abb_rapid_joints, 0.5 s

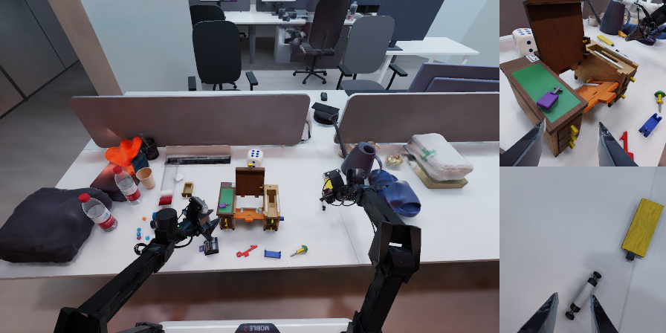R joints -10 113 86 -26 -17 -24, 514 -336 94, 59 20 -78, 34 -94 1, 28. L joints -8 74 38 15 37 9, 356 143 179, 63 -71 -31, -72 -68 10, 48. Camera -57 29 865, 69 -2 -72, -2 -100 1
T_ROB_R: MoveAbsJ [-9.7,113.0,86.3,-26.4,-17.2,-24.0], vmax, fine, tool0;
T_ROB_R: g_MoveTo 27.8;
T_ROB_L: MoveAbsJ [-8.3,73.8,38.1,14.6,37.3,9.2], vmax, fine, tool0;
T_ROB_L: g_MoveTo 48.2;

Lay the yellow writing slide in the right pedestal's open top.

T_ROB_R: MoveAbsJ [-11.2,119.6,87.8,-13.8,-6.9,-9.7], vmax, fine, tool0;
T_ROB_R: g_MoveTo 28.9;
T_ROB_L: MoveAbsJ [-4.3,76.7,35.9,24.8,45.6,14.9], vmax, fine, tool0;
T_ROB_L: g_MoveTo 48.9;
